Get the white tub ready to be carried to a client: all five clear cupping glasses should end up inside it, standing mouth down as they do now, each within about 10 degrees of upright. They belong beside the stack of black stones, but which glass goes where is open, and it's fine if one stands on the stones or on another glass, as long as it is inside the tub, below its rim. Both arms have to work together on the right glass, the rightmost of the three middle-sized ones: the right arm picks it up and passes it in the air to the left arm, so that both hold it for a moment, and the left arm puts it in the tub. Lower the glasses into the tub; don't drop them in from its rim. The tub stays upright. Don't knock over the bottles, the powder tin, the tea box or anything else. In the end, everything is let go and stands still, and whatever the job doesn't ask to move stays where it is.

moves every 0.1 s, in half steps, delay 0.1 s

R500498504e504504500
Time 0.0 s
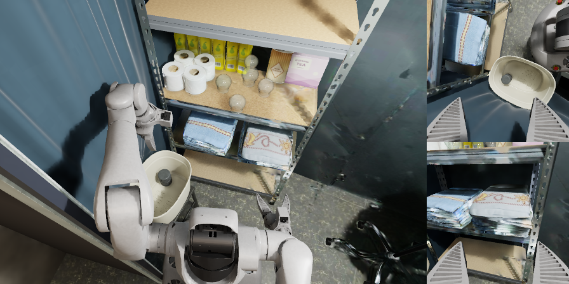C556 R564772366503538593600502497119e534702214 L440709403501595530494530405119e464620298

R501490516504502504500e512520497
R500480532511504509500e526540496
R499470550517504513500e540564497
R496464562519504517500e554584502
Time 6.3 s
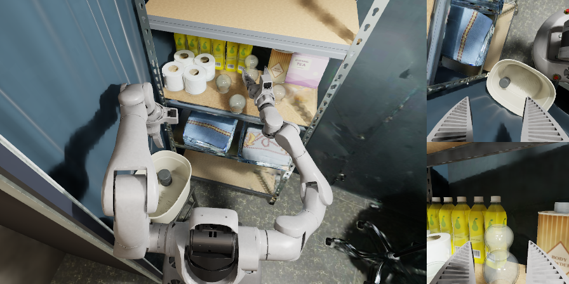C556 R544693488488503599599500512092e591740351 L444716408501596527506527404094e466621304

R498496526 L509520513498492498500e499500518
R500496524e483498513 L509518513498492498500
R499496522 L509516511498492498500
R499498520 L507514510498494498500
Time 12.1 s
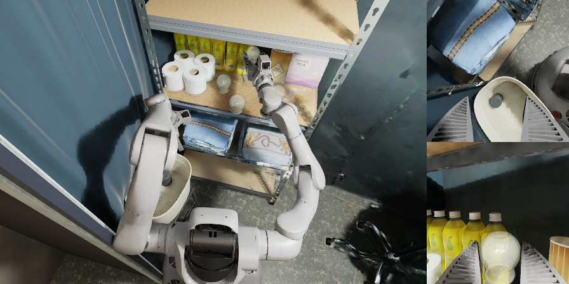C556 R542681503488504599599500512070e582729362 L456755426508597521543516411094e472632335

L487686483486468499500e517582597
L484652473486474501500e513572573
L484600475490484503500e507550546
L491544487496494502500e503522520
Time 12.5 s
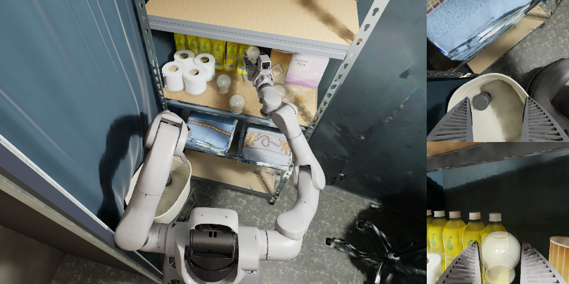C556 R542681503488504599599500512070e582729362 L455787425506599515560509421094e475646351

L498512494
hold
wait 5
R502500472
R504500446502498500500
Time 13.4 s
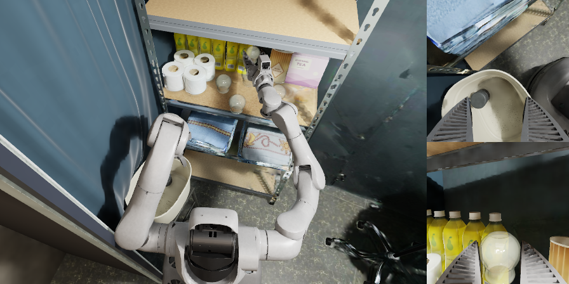C556 R542680502488503599599501512070e583730362 L454791424505599514562508422094e475648354

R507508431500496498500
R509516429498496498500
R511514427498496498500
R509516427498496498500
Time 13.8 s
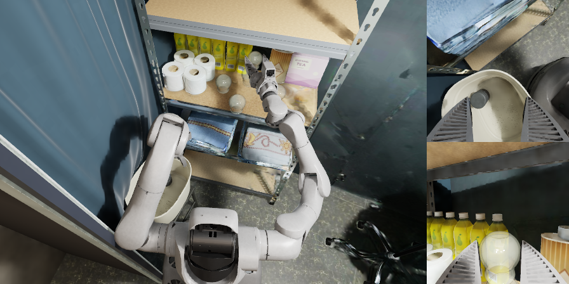C556 R543679488485502599599501515070e588733357 L454791423505599514562508422094e475648354

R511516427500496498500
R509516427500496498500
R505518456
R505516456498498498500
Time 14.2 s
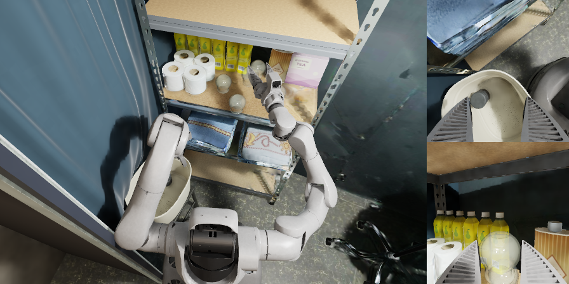C556 R545679474482502598598501518070e594737350 L454791424505599514562508422094e475648354

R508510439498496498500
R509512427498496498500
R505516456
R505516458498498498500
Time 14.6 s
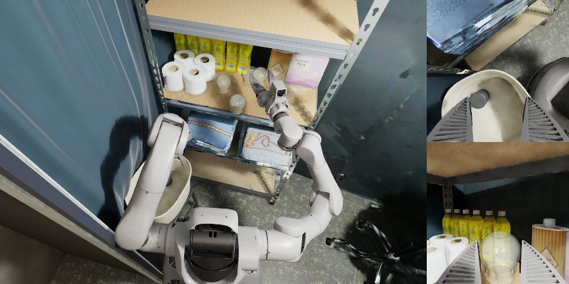C556 R546679463480502598598501520070e599739345 L454791424505599514562508422094e475648354

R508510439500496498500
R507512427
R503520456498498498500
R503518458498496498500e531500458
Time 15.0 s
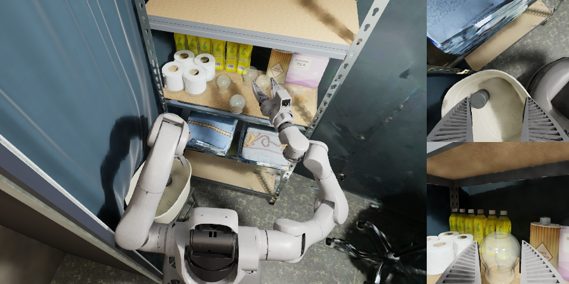C556 R548679451478502597597501522070e603740339 L454791424505599514562508422094e475648354

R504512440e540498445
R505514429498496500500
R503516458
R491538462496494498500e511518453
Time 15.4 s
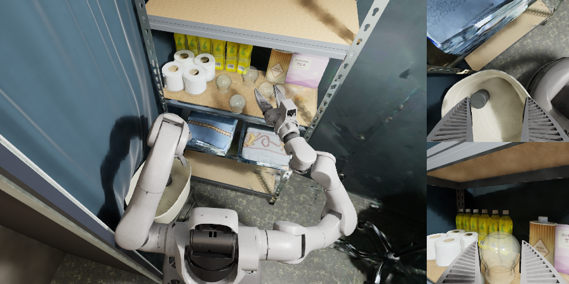C556 R549679440475501597597501525070e608741330 L454791424505599514562508422094e475648354

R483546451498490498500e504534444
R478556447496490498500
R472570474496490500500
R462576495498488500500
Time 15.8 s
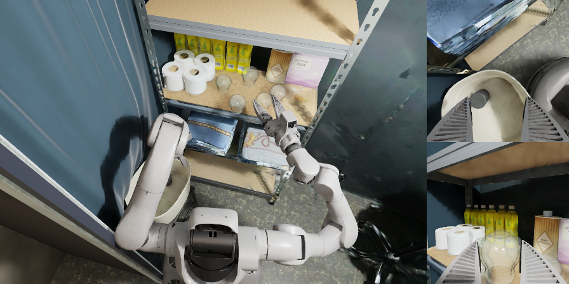C556 R546685431469502595595500531070e608747322 L454791424505599514562508422094e475648354

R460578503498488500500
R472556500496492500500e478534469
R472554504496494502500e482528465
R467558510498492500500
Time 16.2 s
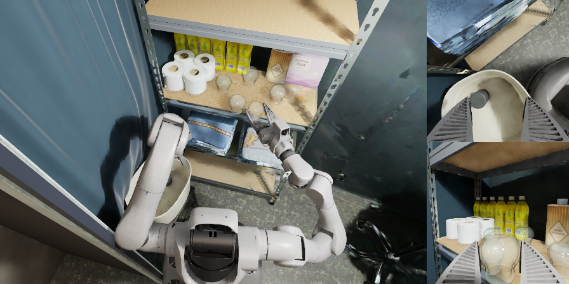C556 R540697431463502593593500537070e601758316 L454791424505599514562508422094e475648354

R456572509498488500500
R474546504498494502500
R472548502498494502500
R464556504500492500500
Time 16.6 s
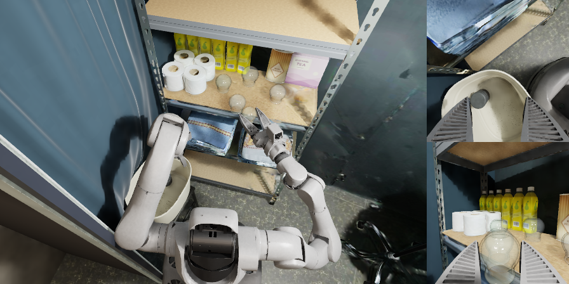C556 R534707433458503591591500542070e597763309 L454791424505599514562508422094e475648354

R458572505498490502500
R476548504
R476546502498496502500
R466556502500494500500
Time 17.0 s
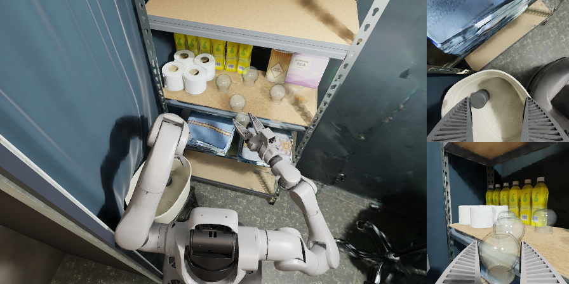C556 R528717434454503589589500546070e594766301 L454791424505599514562508422094e475648354

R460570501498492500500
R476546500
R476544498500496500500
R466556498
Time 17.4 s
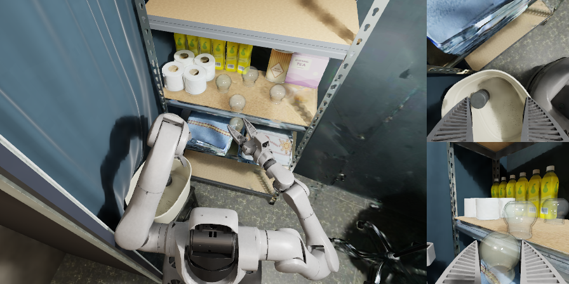C556 R522726434450503587587500550070e592768295 L454791424505599514562508422094e475648354

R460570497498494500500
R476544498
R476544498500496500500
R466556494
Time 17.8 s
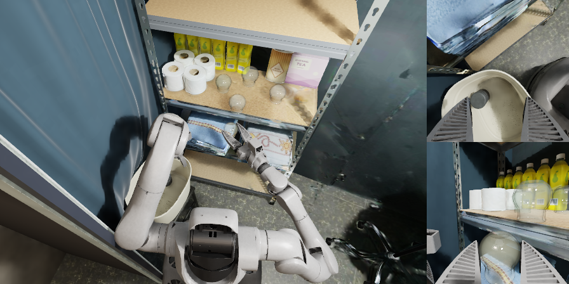C556 R516736434447503585585500553070e591769291 L454791424505599514562508422094e475648354

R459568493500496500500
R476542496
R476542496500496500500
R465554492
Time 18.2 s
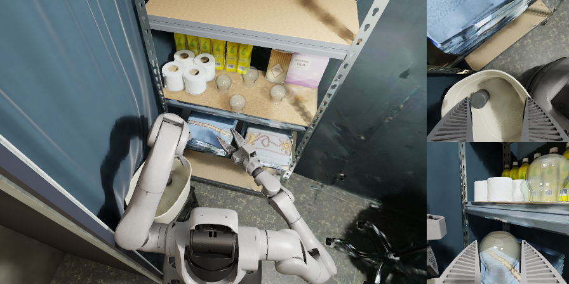C556 R510746433446503584584500554070e589770287 L454791424505599514562508422094e475648354

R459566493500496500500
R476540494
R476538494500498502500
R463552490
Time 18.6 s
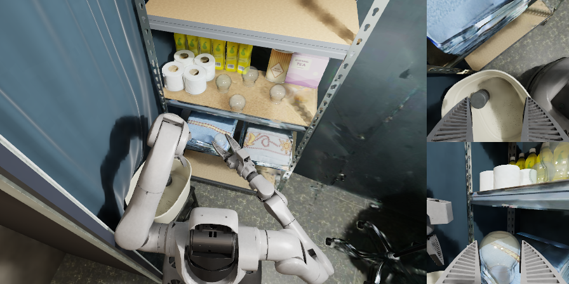C556 R504756433444503583583500556070e587771285 L454791424505599514562508422094e475648354

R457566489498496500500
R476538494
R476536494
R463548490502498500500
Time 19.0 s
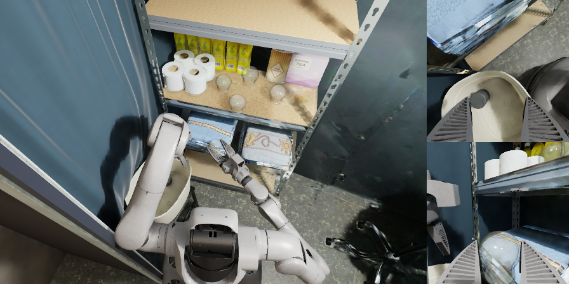C556 R498767431442504582582501558070e583772283 L454791424505599514562508422094e475648354

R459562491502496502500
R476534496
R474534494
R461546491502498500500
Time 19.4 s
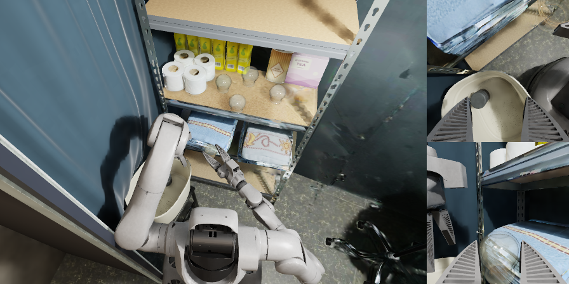C556 R492776430441503581581501559070e579774283 L454791424505599514562508422095e475648354

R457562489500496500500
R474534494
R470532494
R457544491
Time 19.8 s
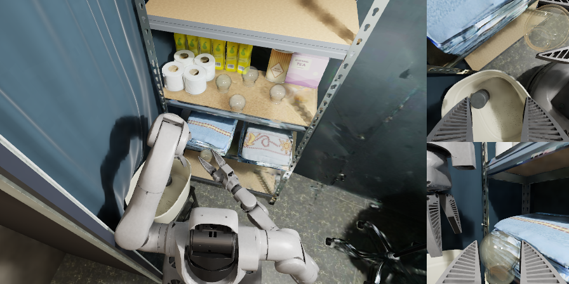C556 R486786429440504580580501560070e575775283 L454791424505599514562508422095e475648354

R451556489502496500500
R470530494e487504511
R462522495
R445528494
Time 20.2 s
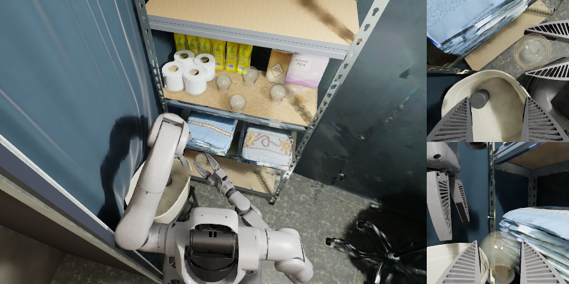C556 R479795427439503579579500561070e570777284 L454791424505599514562508422095e475648354

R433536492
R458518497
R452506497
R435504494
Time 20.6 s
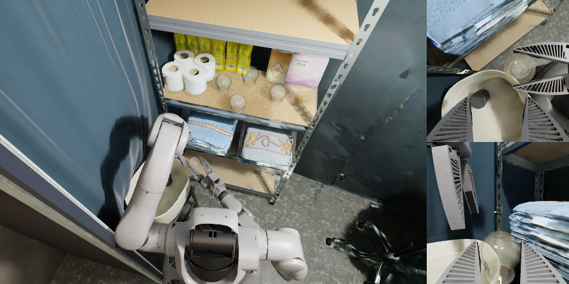C556 R469801427439504579579500561070e563778286 L454791424505599514562508422095e475648354

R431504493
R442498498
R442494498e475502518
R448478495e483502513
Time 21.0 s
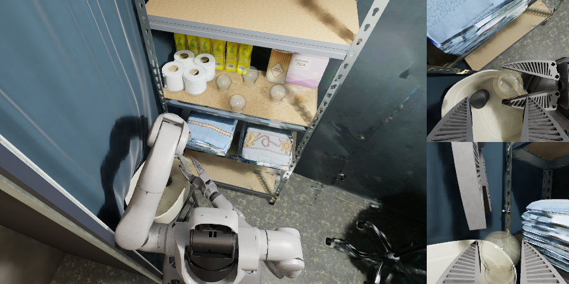C556 R458803426439503579579500561070e557779288 L454791424505599514562508422095e475648354

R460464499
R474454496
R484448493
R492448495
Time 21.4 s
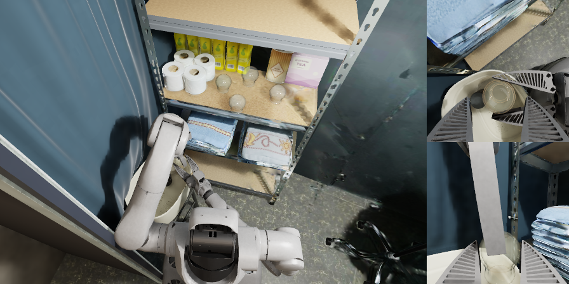C556 R452796426439503579579501561070e555779290 L454791424505599514562508422095e475648354

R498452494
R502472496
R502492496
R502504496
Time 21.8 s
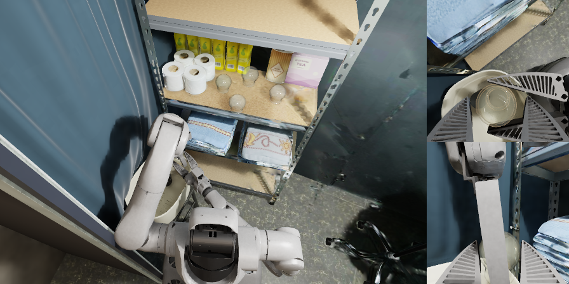C556 R451788426438502579579500562070e556779290 L454791424505599514562508422095e475648354

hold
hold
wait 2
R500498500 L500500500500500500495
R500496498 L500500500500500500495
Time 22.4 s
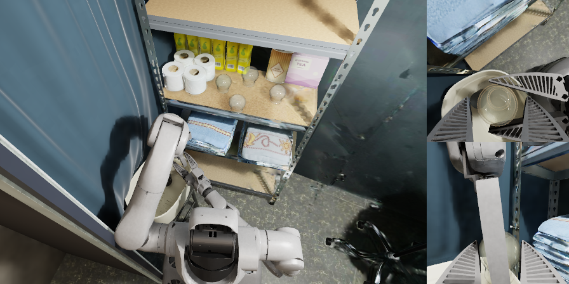C556 R451788425438503579579500562070e556779289 L454791424505599514562508422094e475648354

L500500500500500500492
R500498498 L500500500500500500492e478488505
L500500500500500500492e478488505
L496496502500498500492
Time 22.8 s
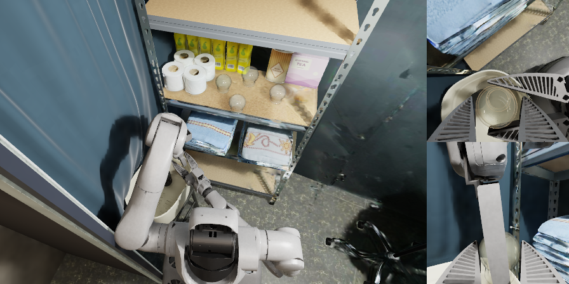C556 R451788425438503579579500562070e556779289 L454791423505599514562508422081e474647354

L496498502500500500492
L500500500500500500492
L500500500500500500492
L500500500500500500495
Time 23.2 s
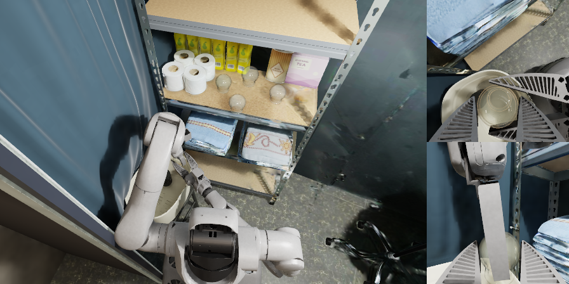C556 R451788425438503579579500562070e556779289 L454791423505599514562508422073e473647354

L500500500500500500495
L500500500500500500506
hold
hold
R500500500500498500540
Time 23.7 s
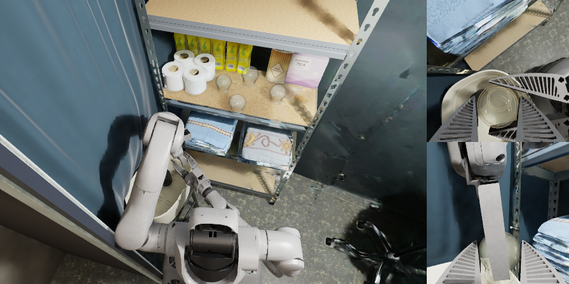C556 R451788425438503579579500562070e556779289 L454791423505599514562508422073e473646354

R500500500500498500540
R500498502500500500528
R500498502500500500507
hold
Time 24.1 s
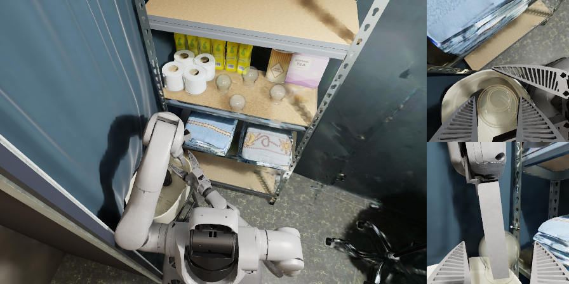C556 R451788425438503578578500562111e556779289 L454791423505599514562508422073e473646354

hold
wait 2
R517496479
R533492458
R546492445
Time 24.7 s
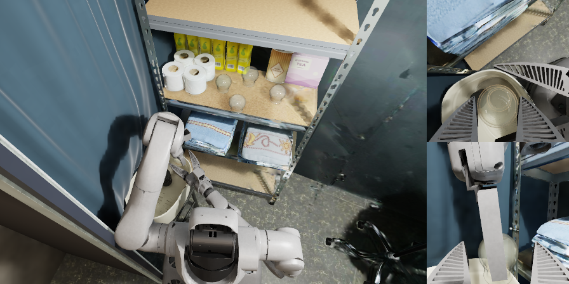C556 R453786423438502578578500562112e559779287 L454791423505599514562508422073e473646354

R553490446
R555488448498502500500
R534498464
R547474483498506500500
